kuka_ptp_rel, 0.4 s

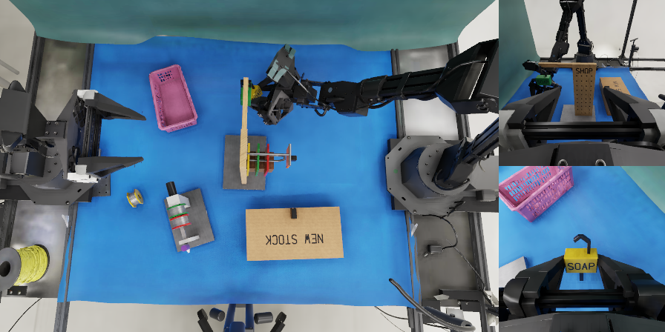R joints -26 17 38 -21 -23 26, 195 -26 51, 27 77 -58, 90 -42 -13, 43. L joints 1 -55 69 -1 -15 0, 4 179 291, 2 -100 -6, -100 -2 1, 65. Camera -132 -15 771, 19 0 -98, 2 -100 1

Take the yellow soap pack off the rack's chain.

R: PTP_REL {A1 0.27, A2 -1.77, A3 -6.82, A4 7.34, A5 23.61, A6 -7.81}
R: GRIP(32.0)
